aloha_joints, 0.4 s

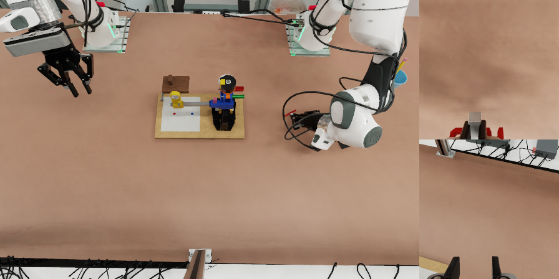R joints 19 -24 1 -147 -4 156 7, 509 -340 372, 54 17 -83, 27 -96 -2, 35. L joints -31 34 26 -115 -37 106 -12, 431 387 50, -53 -30 -79, 49 -87 1, 12. Camera 840 27 936, -32 0 -95, -1 100 0
[-0.546, 0.599, 0.459, -2.004, -0.639, 1.846, -0.208, 0.13, 0.333, -0.426, 0.025, -2.561, -0.066, 2.731, 0.126, 0.40]

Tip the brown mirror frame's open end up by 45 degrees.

[-0.524, 0.648, 0.436, -1.986, -0.660, 1.861, -0.180, 0.00, 0.272, -0.464, 0.214, -2.596, -0.115, 2.723, 0.359, 0.40]
